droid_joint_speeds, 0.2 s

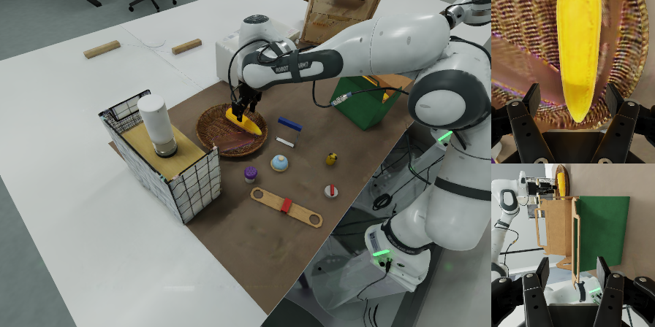R joints 18 -41 -38 -158 52 115 -24, 368 -276 240, 22 91 -34, -8 -33 -94, 56. L joints 2 25 0 -93 0 118 2, 669 438 85, -1 3 -100, 3 -100 -3, 72. Camera 241 956 716, 35 -45 -82, -73 -68 6

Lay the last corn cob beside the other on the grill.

[0.00, 0.00, 0.00, 0.00, 0.00, 0.00, 0.00, 0.36, 0.00, 0.02, 0.00, -0.05, 0.00, 0.07, -0.01, 0.18]
